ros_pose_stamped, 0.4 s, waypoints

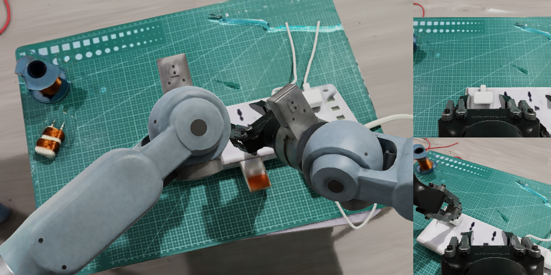R 461 -56 88, 53 27 -80, 44 -90 -1, 51. L 473 37 88, 35 0 -94, 2 -100 1, 53. Camera 137 65 1088, 29 -6 -96, -20 -98 0
right_pose: {position: {x: 0.4614, y: -0.0564, z: 0.0879}, orientation: {x: -0.925, y: -0.214, z: -0.304, w: 0.078}}
right_gripper: {position: 0.0506}
left_pose: {position: {x: 0.4735, y: 0.0370, z: 0.0878}, orientation: {x: 0.984, y: 0.009, z: 0.177, w: 0.001}}
left_gripper: {position: 0.0534}

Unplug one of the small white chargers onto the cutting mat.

right_pose: {position: {x: 0.4630, y: -0.0588, z: 0.0819}, orientation: {x: -0.920, y: -0.231, z: -0.306, w: 0.076}}
right_gripper: {position: 0.0498}
left_pose: {position: {x: 0.4758, y: 0.0386, z: 0.0818}, orientation: {x: 0.984, y: 0.009, z: 0.178, w: -0.001}}
